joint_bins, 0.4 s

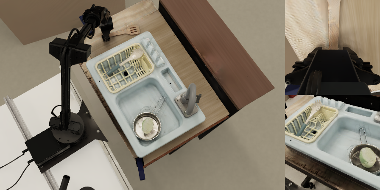R joints 44 37 -5 1 56 63, 292 282 16, 0 1 -100, -32 -95 -1, 38. Camera 110 -278 1031, 16 25 -96, 84 -54 0

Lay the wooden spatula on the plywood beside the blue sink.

128 126 128 128 130 128 176
